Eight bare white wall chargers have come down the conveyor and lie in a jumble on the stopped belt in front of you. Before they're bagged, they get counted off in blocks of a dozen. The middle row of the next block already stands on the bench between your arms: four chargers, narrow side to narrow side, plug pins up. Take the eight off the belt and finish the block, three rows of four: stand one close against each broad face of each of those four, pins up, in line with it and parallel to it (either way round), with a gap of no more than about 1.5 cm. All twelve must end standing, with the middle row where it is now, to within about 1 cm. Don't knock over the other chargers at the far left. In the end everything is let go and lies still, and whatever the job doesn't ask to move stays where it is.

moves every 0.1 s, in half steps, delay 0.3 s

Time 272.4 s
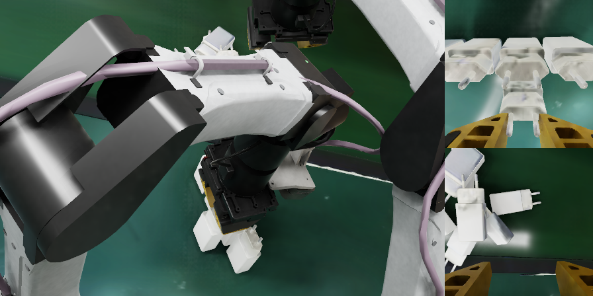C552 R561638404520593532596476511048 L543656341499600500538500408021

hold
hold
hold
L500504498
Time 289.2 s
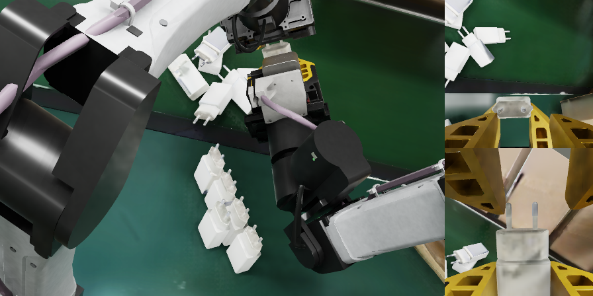C552 R557629385489493599585447505034 L552618386549576543583444504038

L493520507499496506500
L493520507499496506500
L493520507499496506500
L492518505498496504500
L492518505
L492514505
R498496500 L494512503
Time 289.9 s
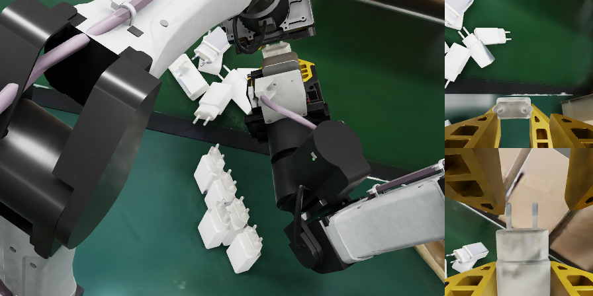C552 R557629385490493599584447505034 L552619387549576543583444504038

R498494500 L496512502
R498496500 L496512502
R498496500 L488498497494500505500
R498496500 L481484494492502505500
L475468491486506502500
R502508502 L480434502489514495500
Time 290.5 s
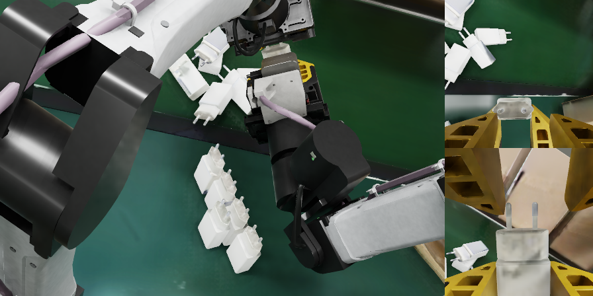C552 R557629385490494599584446505034 L552619387548576544583445505038

R504508502 L486426504487520491500
R504506502 L498434502487524487500
R502506500 L508452501491522487500
R502502500 L512462501494520487500
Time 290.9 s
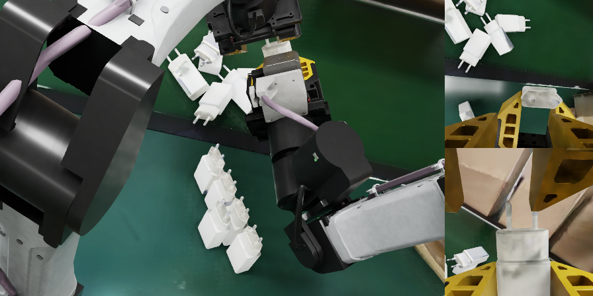C552 R556628385488491599585447505034 L546620384542584535586451512038

L512466501501514488500
L510468503503510488500
L508470503505508489500
L508472503503506490500
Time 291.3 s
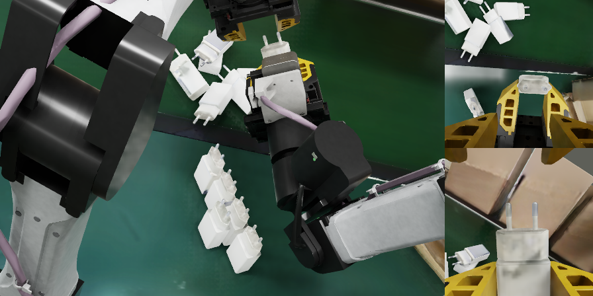C552 R556629385488492599584447506034 L545615384545586523587452510038

L508474503503506490500
L506478501503504492500
L504488500502504496500
L502494498
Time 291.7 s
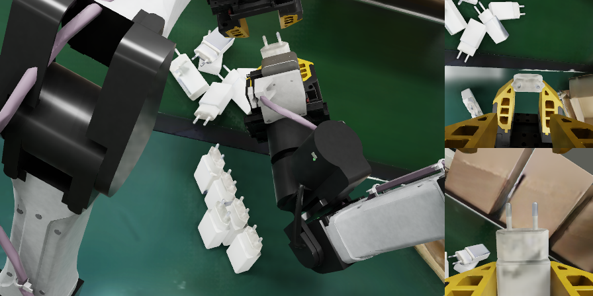C552 R556629385488493599584447506034 L545613384548585523586450508038

hold
hold
hold
L507514507508494501500
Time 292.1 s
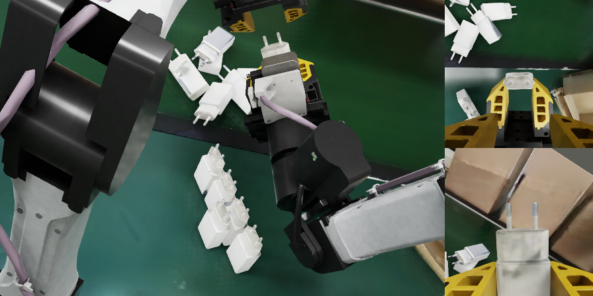C552 R556629385488493599584447506034 L546611384550583522585447506038

L513528513514490500500
L506530501508490503500
L505526487509486505500
L507514491518484502500
L507514489518484502500
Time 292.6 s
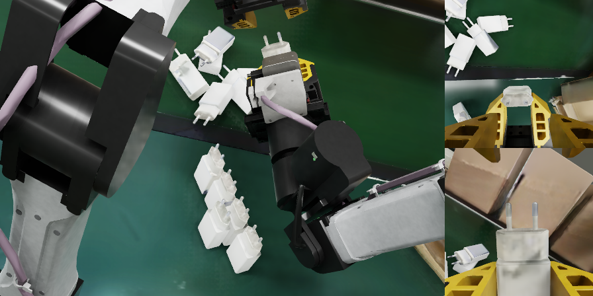C552 R556629385489492599585447506034 L547614388551582527584446504038

L501516488514482502500
L497512488508486503500
L497512490504488504500
L499508494504492502500
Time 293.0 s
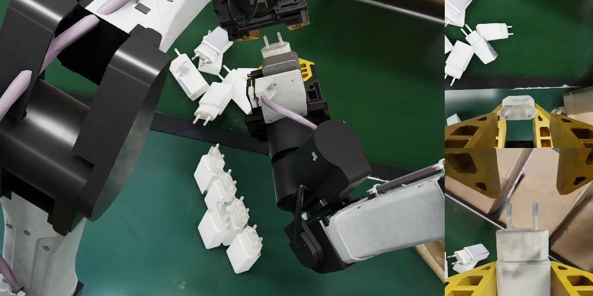C552 R556629385489492599585447506034 L550618388550578537584445503038

L503510494504494502500
L503510492502494502500
L503508490
L503508490
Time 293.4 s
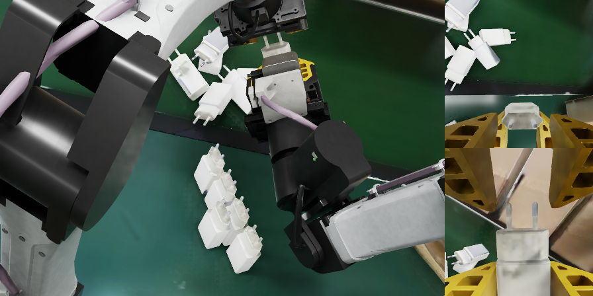C552 R556629385489492599585447506034 L550620389548578540584446505038

L503508490
L501506488
L501506490
L501506490
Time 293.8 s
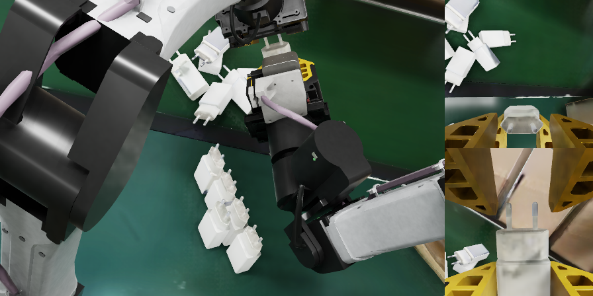C552 R556629385489492599585447506034 L551620389548578541584446505038

L501506490
L499502490
L497496494
L498490496
L500492498
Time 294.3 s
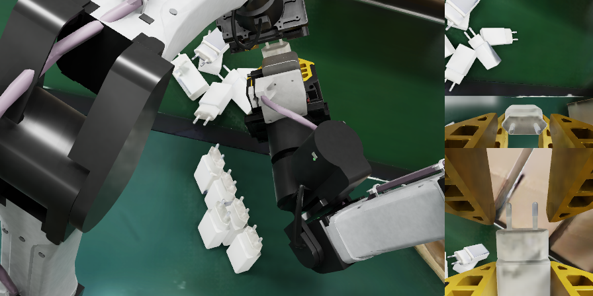C552 R556629385489492599585447506034 L551622389547578541584447506038

hold
hold
hold
L500502500500502500462
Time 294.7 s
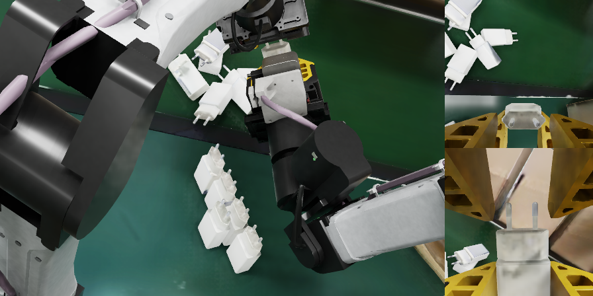C552 R556629385489492599585447506034 L551621388546578543584446506038

L500504500500502500462
R500500500500500500519 L500504500500502500480
R500500500500500500519 L500504500500502500480
R500500500500500500517 L500502500500502500480
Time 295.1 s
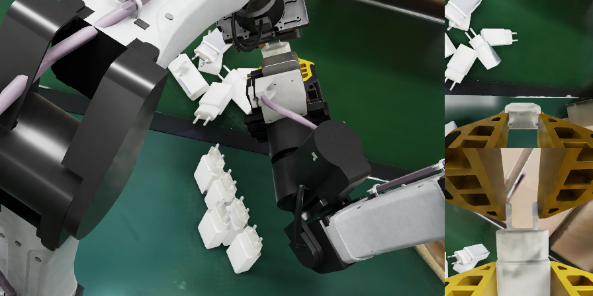C552 R556629385489493599585447506034 L551621388546578543584446506021

hold
hold
hold
hold
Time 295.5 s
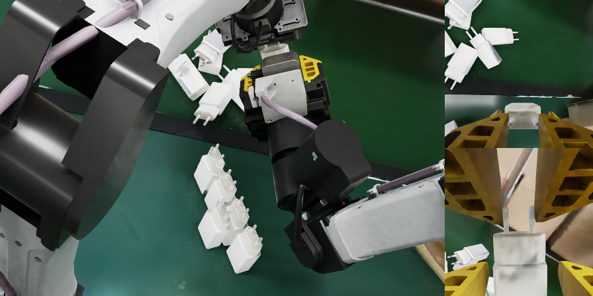C552 R556629385489492599585447506052 L551622388546578542584447507021

R501498494
R502494486500500502500
R506486465496502504500
R508488447492504503500
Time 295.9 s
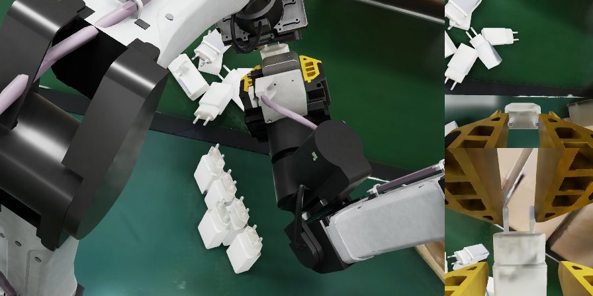C552 R556628385489492599585447506052 L551622388546578542584447506021

R525480451481508506500 L498486502
R541478467469512509500 L494474505502502498490
R564458499468516516500 L485448506504506498490
R576426528472516523500 L477422509508510499490
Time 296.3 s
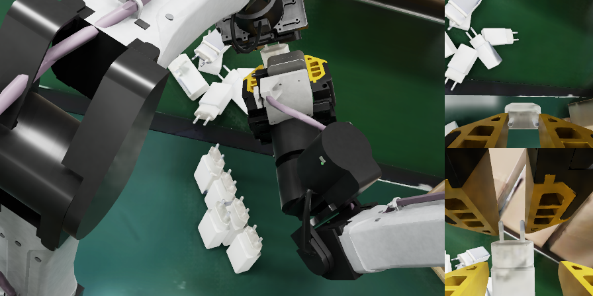C552 R556624380489495599585448507052 L551622388546578542585447506021

R579428544475514525500 L481422496512518503490
R567444543477508525500 L493436477517526506490
R544466537478500521500 L498456466513526509490
R538480536478498517500 L502462445515528508490
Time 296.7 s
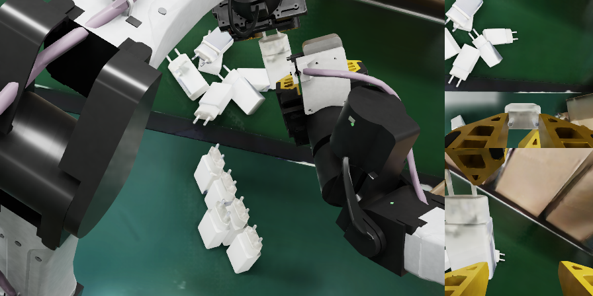C552 R568620380500519598586449510052 L548615387547578541585448503021

R540492538475498513500 L508464431517528508490
R545502541471500509500 L510474412517530510490
R545506541469500509500 L504496405512530515490
R545504541471500509500 L496512410510526517490
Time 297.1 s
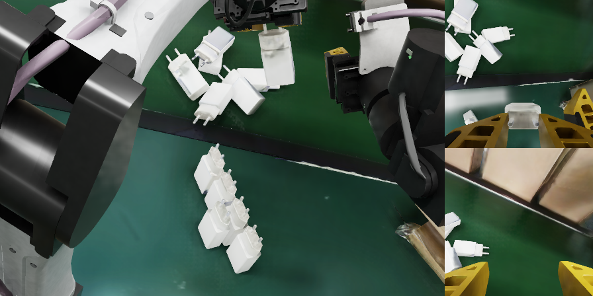C552 R580613385505532594590458510052 L547609382548578540587452489021

R547502541471500511500 L492518412510526519490
R528504531481498508500 L491516441506516515490
R523506528483498508500 L488516443508518513490
R523512526477498509500 L485522437509520513490
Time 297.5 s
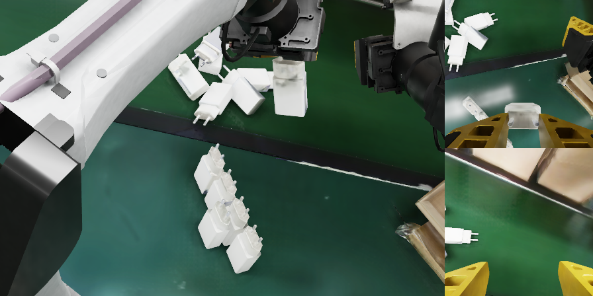C552 R591613390508549587592462513052 L549606366552577537585457471021

R533512528475502509500 L483526423510524515490
R523510526481500508500 L481524420512526515490
R512510519487498506500 L477530422512526517490
R504510516491498505500 L476536428512526517490
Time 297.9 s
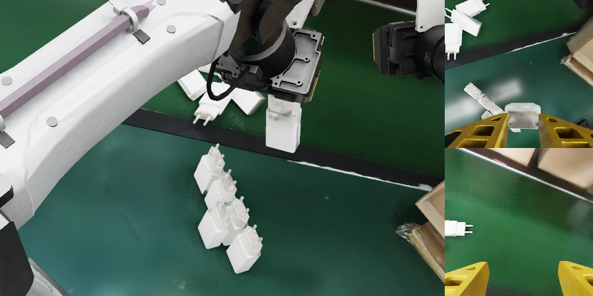C552 R596613394508560580593467515052 L548608355552578534583463459021

R504512514492498503500 L472542433512526517490
R501514510494498503500 L468548433512526517490
R501516508494498503500 L469548439512524517490
R501516508 L468552443514526517490
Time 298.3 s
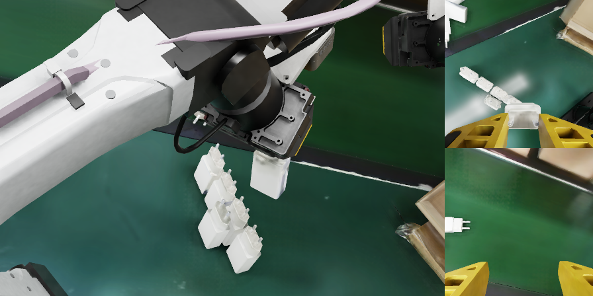C552 R599612396508564576594470515052 L546611341554578531577470443021

R501516508 L466558445514526517490
R501514506 L466558451514524517490
R500508504 L473566461514526517490
L478576466514528517490
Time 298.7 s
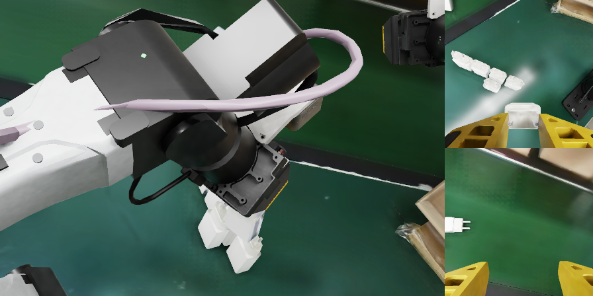C552 R599613396507565575594471516052 L541618330555579528568478430021

L485566477512524515490
L499564492512524515490
L511560505513522513490
L511566505512522515490
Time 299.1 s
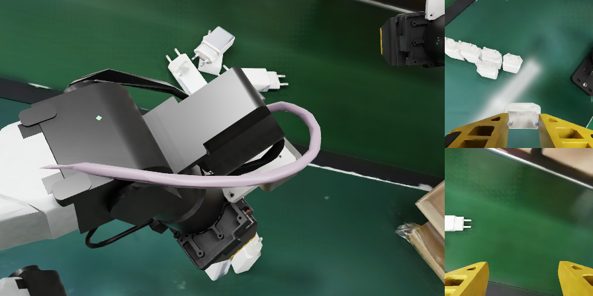C552 R599614397506566575595472517052 L538628322555580525557487419021

L504552502508518515490
L504544502506514513490
L508538503505510509490
L506540503503508510490
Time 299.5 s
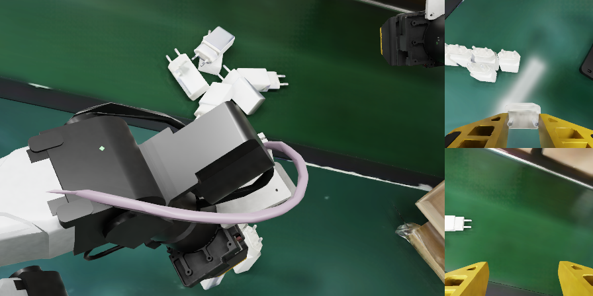C552 R599614397506566575595472517052 L539635322555580524547494412021

L504538502501506510490
L502534502501504508490
L502532502501504508490
L500528502501504508490
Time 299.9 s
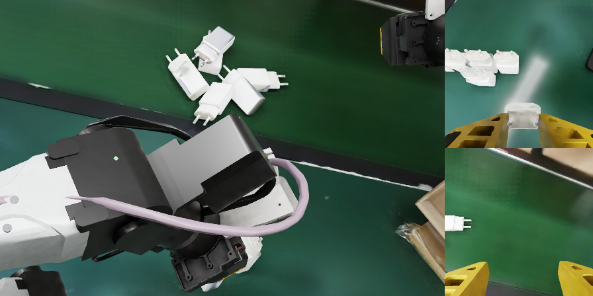C552 R599614397506566575594472517052 L541640322555580524542498409021

L502528502499502508490
L502528502499502506490
L500524500499500506490
L496520498497500506490
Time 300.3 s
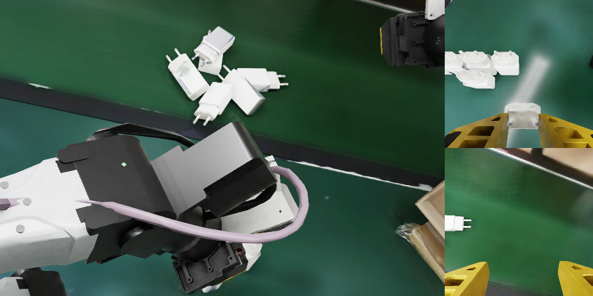C552 R599614397506566575594472517052 L542642323555580524540499409021

L496516500499498506490
L496516500499498506490
L496516500499498506490
L496516498497500506490
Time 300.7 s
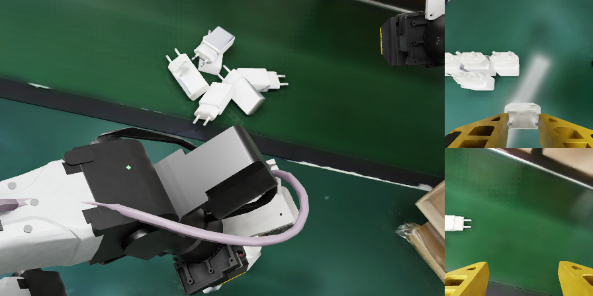C552 R599614397506566575594472517052 L543644323555580524540500408021

L496512500
L498506500
hold
hold
hold
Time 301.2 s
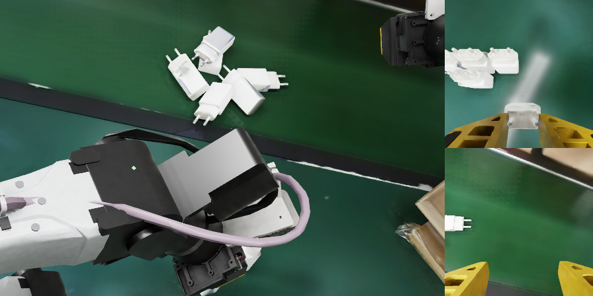C552 R599614397506566575594472517052 L543645323553581523540500408021

L508508513502500500490
L517514524
L522520532
L519522528500500500490
L516520520
L514512515500502496490
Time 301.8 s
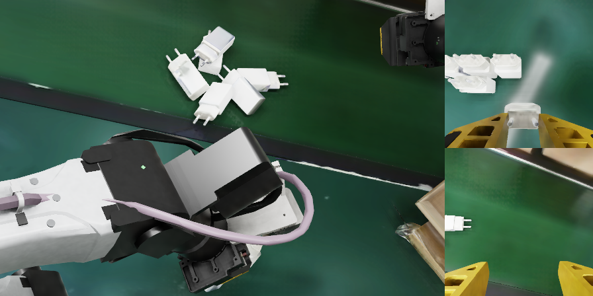C552 R599614397506566575594472517052 L545647325553581524540501408021

L511510513
L509510509
L509508509
L509508509
